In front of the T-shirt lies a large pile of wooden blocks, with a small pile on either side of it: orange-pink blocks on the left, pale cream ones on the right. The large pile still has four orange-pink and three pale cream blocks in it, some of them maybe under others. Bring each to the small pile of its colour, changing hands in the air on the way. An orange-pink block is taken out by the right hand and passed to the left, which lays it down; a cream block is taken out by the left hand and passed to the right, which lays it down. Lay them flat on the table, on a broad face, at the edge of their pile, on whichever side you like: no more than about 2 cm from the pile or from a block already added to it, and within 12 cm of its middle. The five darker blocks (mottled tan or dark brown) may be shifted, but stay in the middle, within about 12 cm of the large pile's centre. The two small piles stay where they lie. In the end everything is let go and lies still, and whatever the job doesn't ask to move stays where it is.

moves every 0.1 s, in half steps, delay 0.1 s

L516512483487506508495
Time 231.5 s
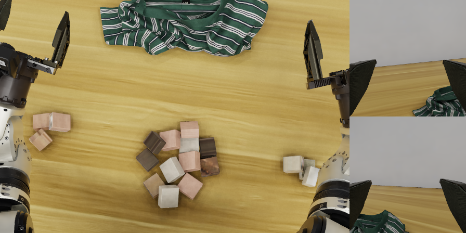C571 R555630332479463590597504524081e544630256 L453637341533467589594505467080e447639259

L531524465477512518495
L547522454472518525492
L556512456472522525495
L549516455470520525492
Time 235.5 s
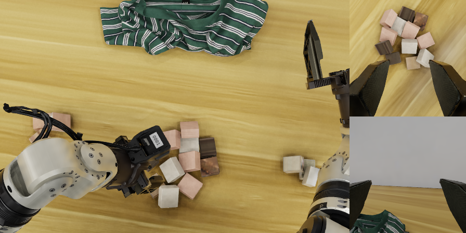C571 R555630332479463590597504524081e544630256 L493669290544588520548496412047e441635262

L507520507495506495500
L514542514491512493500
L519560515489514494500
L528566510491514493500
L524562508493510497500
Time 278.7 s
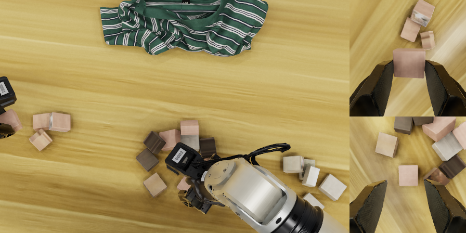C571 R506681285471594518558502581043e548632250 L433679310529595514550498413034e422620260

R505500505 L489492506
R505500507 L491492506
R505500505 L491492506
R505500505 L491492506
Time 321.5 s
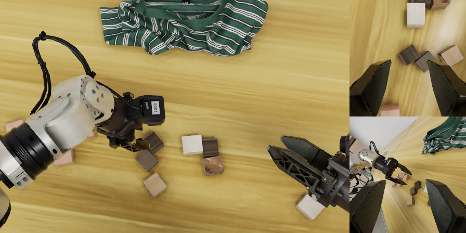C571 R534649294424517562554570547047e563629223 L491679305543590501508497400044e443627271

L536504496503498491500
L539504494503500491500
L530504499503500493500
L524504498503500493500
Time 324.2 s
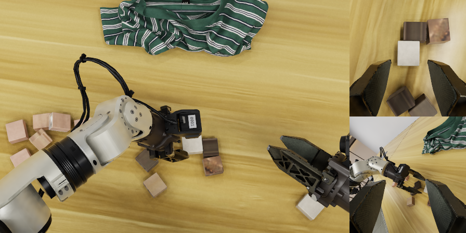C571 R534649294424517562554570547047e563629223 L506687304551586504509499400044e454632269

L509526505
L505520505
L503514504
L501508504
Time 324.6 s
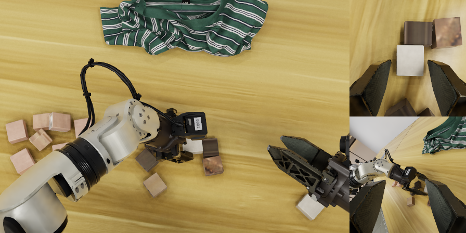C571 R534649294424517562554570547047e563629223 L508691304551586504509499400044e458632270

L500504502502502502460
L498500502502502502460
L498500502502502502471
L500500500500504500471
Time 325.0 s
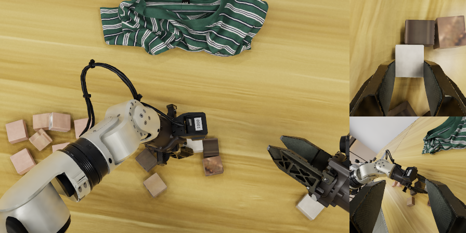C571 R534649294424517562554570547047e563629223 L508692305551586505509500400029e459632270

L500500500500502502471
hold
R491500497509500494500 L500474500496500499490
R483502497519500491500 L500448498493498495490
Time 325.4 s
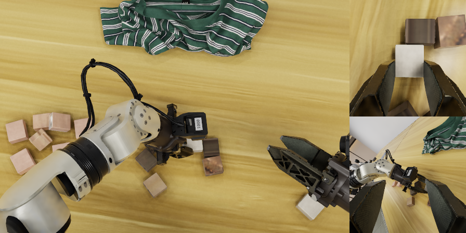C571 R534649294424517562554570547047e562629222 L508692305551586505508500400029e459632270

R477502496524498488500 L500430498486494488490
R477502496526498488500 L503428495479490483490
R475504494527498490500 L503438491470488479490
R472504492527498490500 L502442489466486475490
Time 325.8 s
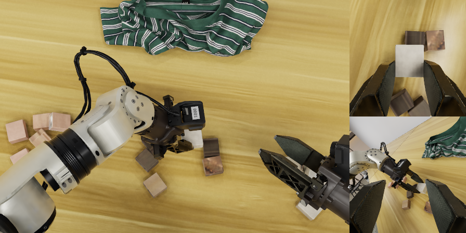C571 R531649293425513564558559556047e560631220 L508682304555583499511491401029e454631271

R472504492528496487500 L500452490463484472490
R472504492528496487500 L498456488463482472490
R472504492526496488500 L496460488463482472490
R472504490527496490500 L492466487461482474490
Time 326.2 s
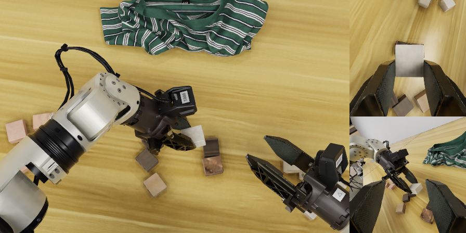C571 R527650292425507566561545565047e557634218 L508674302567573488517469406029e452630272

R470504491526496488500 L496466487463482472490
R470506491527496490500 L494466487461482472490
R472508490526498488500 L492466487461482472490
R472508490526498488500 L492464489461482472490
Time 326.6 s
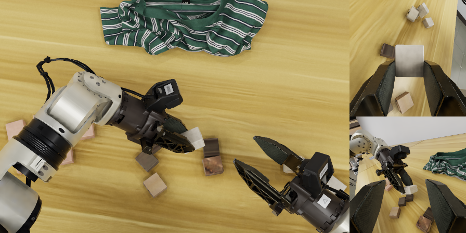C571 R523650292424502565563530572047e554637217 L507669299579559480519447417029e450630271

R472508488526496488500 L492466487461482472490
R470508489525496490500 L492464489461482472490
R470508489525496490500 L490464489461482472490
R468508489524496488500 L490464489461482472490
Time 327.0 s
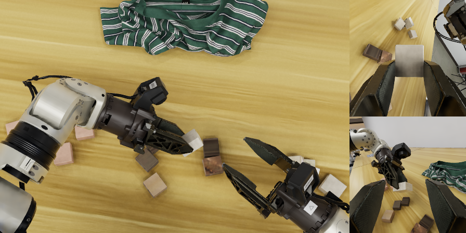C571 R519650291424495565564511576047e549639217 L506663296589539477516425435029e448632269

R469508487524496488500 L490464489463482472490
R467506487527496490500 L492464491463482472490
R470506489525496490500 L492464491465484473490
R472506488521496491500 L493466493470486477490
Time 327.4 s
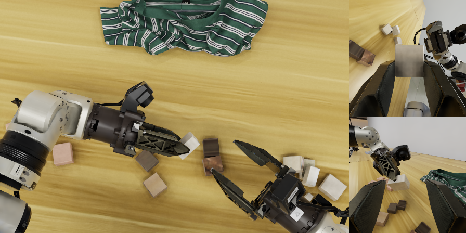C571 R516651290423491564564497577047e546641217 L505659294595523479511413452029e446633267

R474506490517494491500 L495470493474490480490
R479504493510496496500 L495480497484494486490
R479504493510496496500 L497482496486494486490
R478504491510496496500 L497482494483492484490
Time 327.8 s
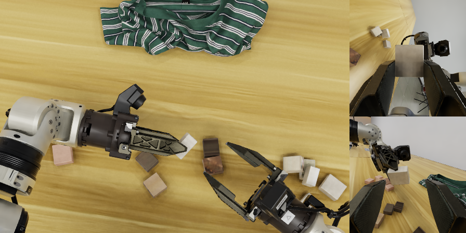C571 R514651289422489562563486576047e544642218 L504655293598512482505407464029e446634265

R476504492513496496500 L495480495479490483490
R476502492512496496500 L495478497481490485490
R481502493508496499500 L496484499488494490490
R485502494 L498490498495496493490
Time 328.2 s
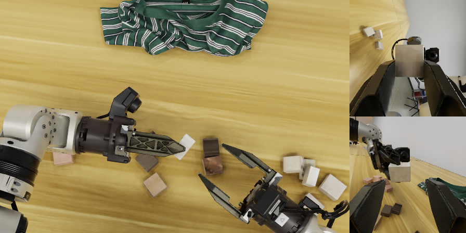C571 R512652288422488561562479575047e543643219 L504653292599503486500403474029e445636263

R487502494 L498494500
R487502494 L498496500
R487500494
R487502496
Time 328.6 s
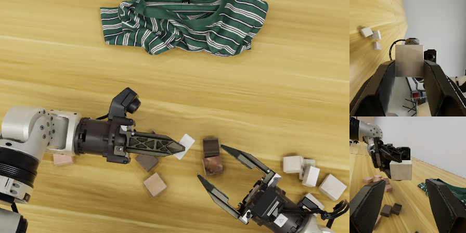C571 R512652288421487560561477576047e543643219 L504652292599502486499403475029e445636263

R491502495
R495500497
hold
hold
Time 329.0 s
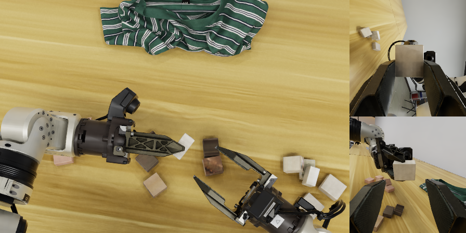C571 R510652288421487559561478576047e542643219 L504652292599501487498403476029e445636262

hold
hold
R485502510
R471504521
R464504528500500502500
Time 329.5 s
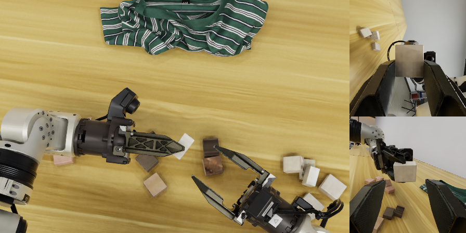C571 R509652288421486559561478576047e542643220 L504652292599501487497403476029e445636262

R464504526
R471502523
R477500518
R486500512
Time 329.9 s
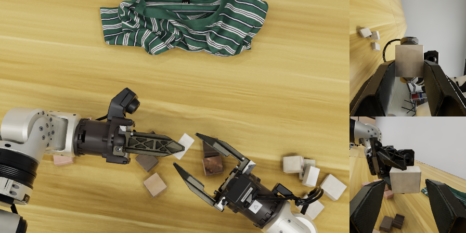C571 R503652293421485559561478576047e539644224 L504652292599501487497403476029e445636262

R491500508
R495500505500500500460
R497500505500500500460
R496500503500500500468
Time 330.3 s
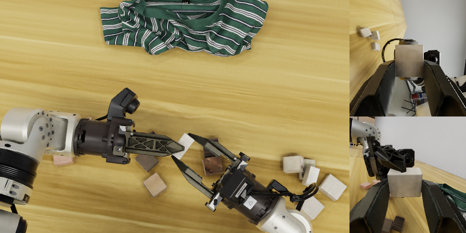C571 R502652294421486559561478576033e538644224 L503652292599501487497403476029e445636262

R498500502500500500468
R498500502500500500468
hold
L502500500500500500517
L502500500500500500517
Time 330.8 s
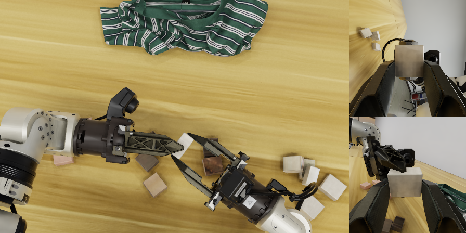C571 R502652294421486559561478576033e538644225 L503652292599501487498403475030e445636262

L502500500500500500515
hold
hold
hold
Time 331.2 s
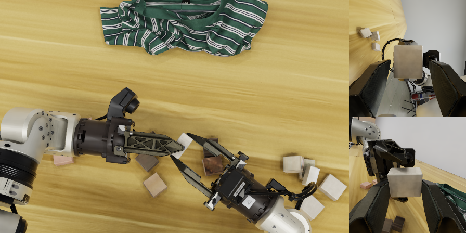C571 R501652294420486559561478577033e539644224 L504652292599501487498403475045e445636262

hold
R515502491495500493490 L488498502500498502500
R530508483490502487490 L476498504503494504500
R537510480485502480490 L468498513507488505500
R538512486480502475490 L465496522509484507500
R539514490477502469490 L466494528511482506500
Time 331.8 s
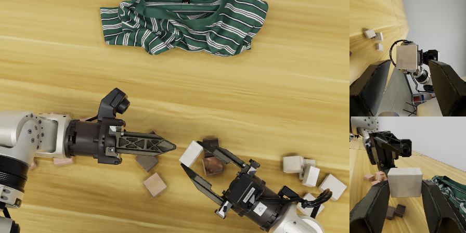C571 R506654291420497560559479578033e543643220 L500652293600503492501403474045e443637261

R539518494472504468490 L464494530511482506500
R540520496472504466490 L463494534511480508500
R542522495472504464490 L462496539514478510500
R541524493472504464490 L462494541514476510500
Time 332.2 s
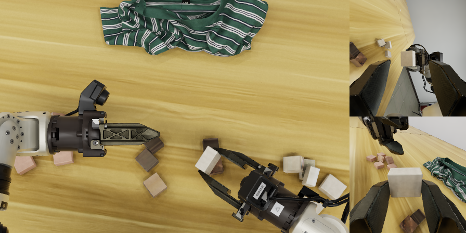C571 R512657289422522558555480581033e550639217 L494651298600508503508405469045e440637259

R543524493472506464490 L462494541514476510500
R544522495472506464490 L460492543514474510500
R548522494472506464490 L458494543514474510500
R546522495472504464490e521484519 L460494543514476510500
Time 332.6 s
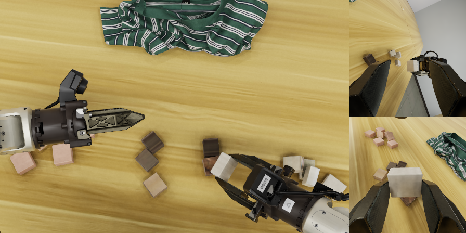C571 R518661288430548553552483584033e556635218 L488651305598513518518409464045e438637257

R545524491470504464490e520484523 L460494541514476510500
R547522490470504462490 L458494541514476512500
R549524490472504462490 L458494541514474512500
R549526488470506462490 L458492543516474512500
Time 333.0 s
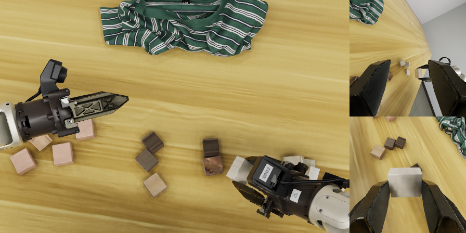C571 R525665287443569544550487586033e560632222 L482650312593516532529413461045e437637256

R551526488470506462490 L458494543516474510500
R551524490469506460490 L460496541514476510500
R553524489472506462490 L460496541514476512500
R553526487470506462490 L460496541512476512500
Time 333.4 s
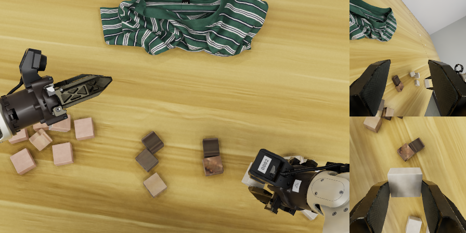C571 R531669285460586530547491588033e563628230 L476649319587518547539418459045e437637256

R555524487470506462490 L460496541514476512500
R541516491481506473490 L472498527510484509500
R539514492484506474490 L476496526509484507500
R539512494484506476490 L476498524507484507500
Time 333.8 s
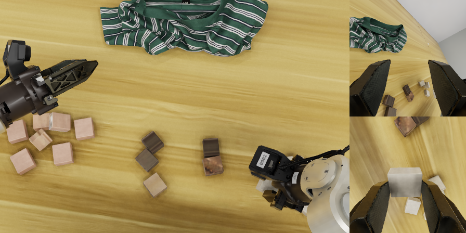C571 R537673283478596515547497588033e564624238 L470648325579519558549423459045e437637255

R540510497484506474490 L474498527510484509500
R532508499489506482490 L481498517507490507500
R529504501491506485490 L484498515505492505500
R525504502494506487490 L484498515503492506500
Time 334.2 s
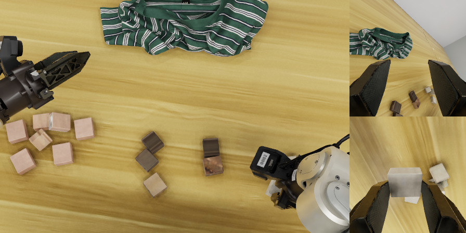C571 R541675282488599507547499588033e563623242 L467648328575519564553426459045e438638255

R525502504493504485490 L484498517505490505500
R525502504493504485490 L484496517505492505500
R525502504493504485490 L484496517507492505500
R523502504494504487490 L484498517505492505500
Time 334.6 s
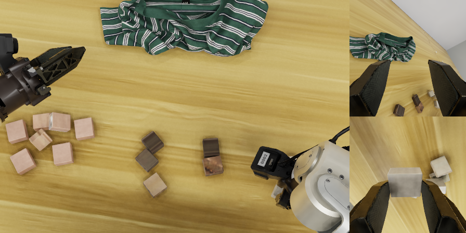C571 R543676281495600502547501588033e563622244 L465648330571519567556427461045e438638255

R517498505496504490490 L488496512505494505500
R513496506501504496490 L493498507
R511494508504504497490 L497496505
R510494511504504497490 L499498504
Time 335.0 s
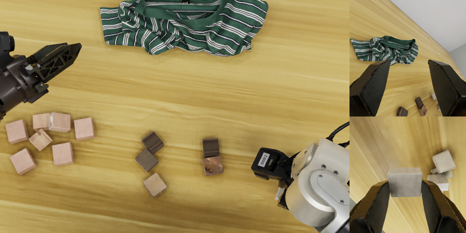C571 R544677280499600498547503588033e562621246 L464648331569519570558429461045e438638256

R510492513504504497490 L499498504
R510494511504504497490 L499498504
R505496505
R503498504
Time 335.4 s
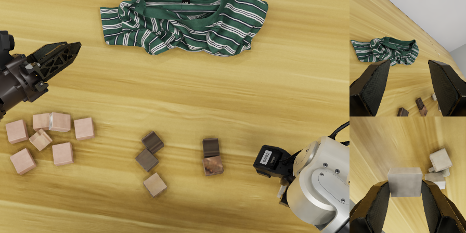C571 R545676281500600499548501588033e562621246 L463648331569519570559429461045e438638256

hold
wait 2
R502522500502494500490
R500546498502488500490
R500558498502486500490
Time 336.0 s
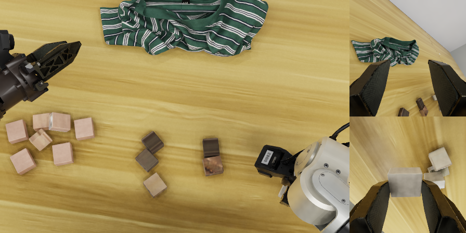C571 R546678281500600500548500588033e562622246 L463648331569519570559429461045e438637256

R498556500502488500490
R500548500500490500490
R498542498500492500490
R498532498
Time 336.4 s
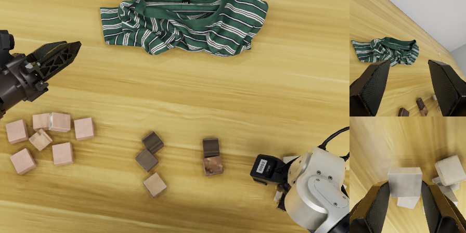C571 R546688282500600501542499591033e559626244 L463648331569519570559430461045e438637256

R497526496
R497518496
R495512495
R495508495498498502514
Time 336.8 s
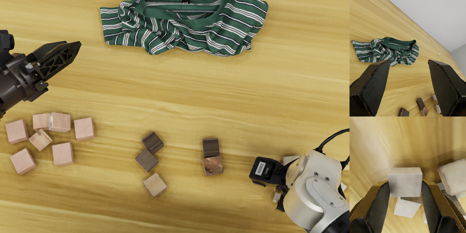C571 R547691282501600501542498591033e558627244 L463648331569519570559430461045e438637256

R493506495498498502512
R493506495498498502510
R493504495
R495504495
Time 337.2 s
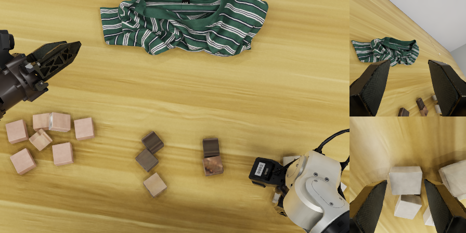C571 R546691282500600501542499591044e558627244 L463648331569519570559430461045e438637256

R495502497
R495480497
R498458498
R500434498500500500506
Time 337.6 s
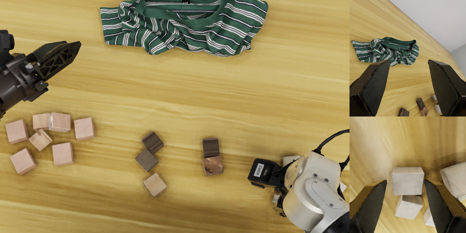C571 R546690281500600501541499591044e559627244 L463648331569519570559430461045e438637256

R498424500500500500506
R500412500500502500514
R498404500500502500511
R498436498500502500506
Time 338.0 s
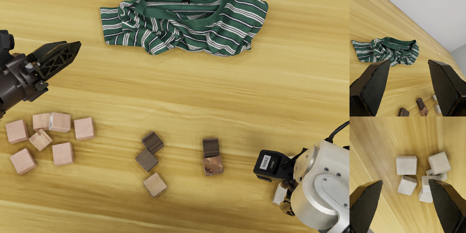C571 R546676282501600501540499592057e563621245 L463648331569519570559430461045e438637256

R497472496
R499496496
hold
R504498499
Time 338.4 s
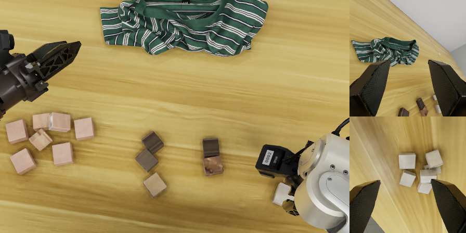C571 R545671281500600501540499592060e564617246 L463648331569519570559430461045e438637256

R504498499
hold
hold
hold
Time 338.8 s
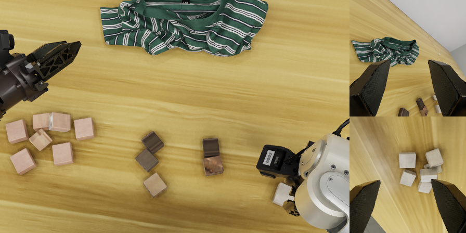C571 R546670281501600501540499591060e564617246 L463648331569519570559430461045e438637256

hold
hold
hold
hold
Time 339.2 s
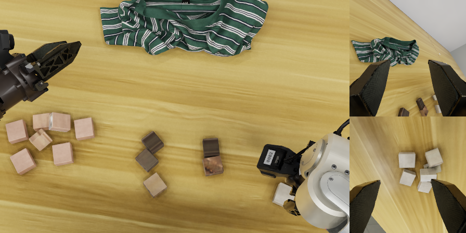C571 R546670281501600501541499591060e564617246 L463648331569519570559430461045e438637256

hold
hold
hold
hold
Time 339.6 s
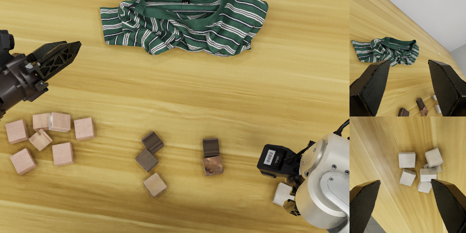C571 R546670281501600501541499591060e564617246 L463648331569519570559430461045e438637256

done
